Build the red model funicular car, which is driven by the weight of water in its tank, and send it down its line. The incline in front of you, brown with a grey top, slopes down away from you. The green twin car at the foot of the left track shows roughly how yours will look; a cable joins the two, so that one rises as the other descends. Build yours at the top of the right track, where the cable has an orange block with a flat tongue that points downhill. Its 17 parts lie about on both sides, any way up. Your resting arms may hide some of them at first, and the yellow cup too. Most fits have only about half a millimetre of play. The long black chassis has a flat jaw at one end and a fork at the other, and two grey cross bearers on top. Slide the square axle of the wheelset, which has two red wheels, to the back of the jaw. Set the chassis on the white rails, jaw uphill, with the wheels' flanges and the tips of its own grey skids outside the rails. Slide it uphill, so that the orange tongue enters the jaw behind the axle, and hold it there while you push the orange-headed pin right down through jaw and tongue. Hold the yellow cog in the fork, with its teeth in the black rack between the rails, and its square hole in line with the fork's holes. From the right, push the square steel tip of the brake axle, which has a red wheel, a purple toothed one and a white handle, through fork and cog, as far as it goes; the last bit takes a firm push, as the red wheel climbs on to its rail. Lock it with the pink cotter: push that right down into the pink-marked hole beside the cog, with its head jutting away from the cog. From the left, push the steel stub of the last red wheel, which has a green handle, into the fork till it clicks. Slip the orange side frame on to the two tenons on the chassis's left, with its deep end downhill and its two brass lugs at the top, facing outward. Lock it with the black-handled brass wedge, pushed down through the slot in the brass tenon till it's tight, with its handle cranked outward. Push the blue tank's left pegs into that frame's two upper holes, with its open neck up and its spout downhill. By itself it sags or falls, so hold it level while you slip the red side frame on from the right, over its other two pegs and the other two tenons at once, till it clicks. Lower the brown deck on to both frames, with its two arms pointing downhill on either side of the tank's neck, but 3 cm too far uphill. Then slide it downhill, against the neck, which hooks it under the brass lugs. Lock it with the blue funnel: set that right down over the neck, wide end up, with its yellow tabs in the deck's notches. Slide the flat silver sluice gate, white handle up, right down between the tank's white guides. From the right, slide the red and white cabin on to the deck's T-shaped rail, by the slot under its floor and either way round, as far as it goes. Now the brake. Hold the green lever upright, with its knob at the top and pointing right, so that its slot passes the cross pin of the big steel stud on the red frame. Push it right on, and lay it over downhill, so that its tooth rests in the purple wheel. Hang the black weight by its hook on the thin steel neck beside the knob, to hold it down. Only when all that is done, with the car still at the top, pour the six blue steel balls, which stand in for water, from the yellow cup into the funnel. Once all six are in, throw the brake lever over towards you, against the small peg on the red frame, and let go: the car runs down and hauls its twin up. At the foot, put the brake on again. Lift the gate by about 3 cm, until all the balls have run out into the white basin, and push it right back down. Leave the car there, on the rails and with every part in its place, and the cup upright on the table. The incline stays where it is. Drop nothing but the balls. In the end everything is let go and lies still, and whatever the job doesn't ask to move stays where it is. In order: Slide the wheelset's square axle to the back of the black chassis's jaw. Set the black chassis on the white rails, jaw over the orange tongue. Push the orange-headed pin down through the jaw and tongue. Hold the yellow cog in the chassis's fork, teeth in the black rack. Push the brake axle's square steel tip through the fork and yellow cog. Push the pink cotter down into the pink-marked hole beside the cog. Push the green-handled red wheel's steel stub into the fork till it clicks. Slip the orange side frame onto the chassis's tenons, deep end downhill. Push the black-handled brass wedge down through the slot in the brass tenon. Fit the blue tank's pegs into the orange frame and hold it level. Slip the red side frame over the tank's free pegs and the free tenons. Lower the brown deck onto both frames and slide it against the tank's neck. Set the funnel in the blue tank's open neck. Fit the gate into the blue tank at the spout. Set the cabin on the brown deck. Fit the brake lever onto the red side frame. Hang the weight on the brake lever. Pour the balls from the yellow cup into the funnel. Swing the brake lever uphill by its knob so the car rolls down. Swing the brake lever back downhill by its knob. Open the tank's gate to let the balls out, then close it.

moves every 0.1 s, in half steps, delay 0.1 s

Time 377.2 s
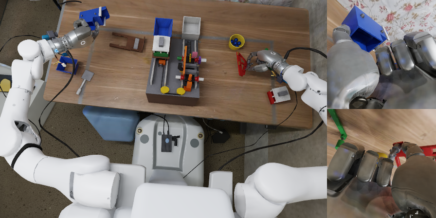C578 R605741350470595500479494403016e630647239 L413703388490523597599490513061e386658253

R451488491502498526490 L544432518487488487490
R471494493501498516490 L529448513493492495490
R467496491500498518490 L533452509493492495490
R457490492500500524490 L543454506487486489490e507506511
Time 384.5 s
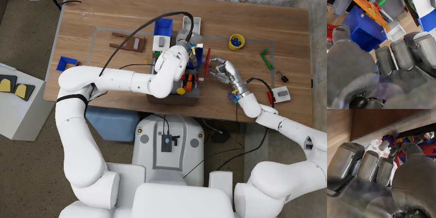C578 R550724342408531525470488405016e625664242 L530699344500600499510501599061e429658297

L500516498
L498520498
L498518498
L498512500
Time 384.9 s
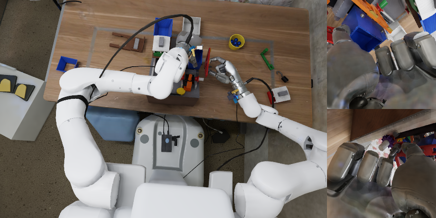C578 R550724342408531525470488405016e625664242 L530701343500600499510501599061e429659297

L498506500
hold
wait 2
L496502500
L496500500
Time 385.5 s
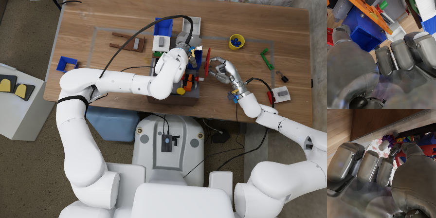C578 R550724342408531525470488405016e625664242 L530702343499600499510501599061e428660296

L492498501
L490498501500502498490
L488498501
L486500499
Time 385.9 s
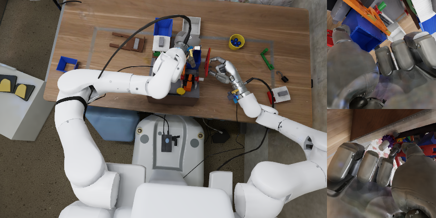C578 R550724342408531525470488405016e625664242 L528702344500600499511501599061e427660296

L488500501
L490502503498500502490
L494502501
Le502506498
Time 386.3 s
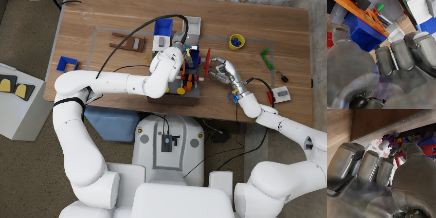C578 R550724342408531525470488405016e625664242 L527702344500600499511501599061e425660295

hold
hold
hold
hold
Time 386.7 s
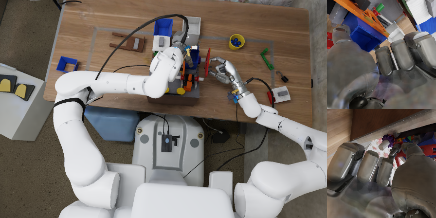C578 R550724342408531525470488405016e625664242 L527702344499600499511501599061e425661295

hold
R490498503500496500490 L498502500
R484498503500494500490 L498500500500496500490
R480498504500494500490
R490498503
R490498503500496500490
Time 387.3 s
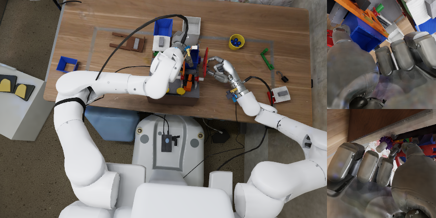C578 R547723343407530522473488404016e625665243 L526702344500600499510501600061e425661295

R488498503
R484496503500494500490 L500498500
R484496503
R490496503
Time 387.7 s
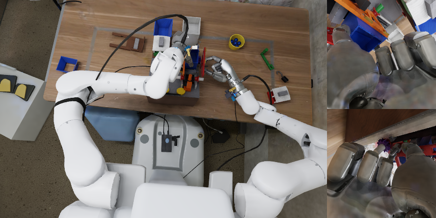C578 R545723343407531520476488404016e624665244 L526702344499600499510501600061e425661295

R496498502
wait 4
R498500500
R496500500
R494500501
R492500501
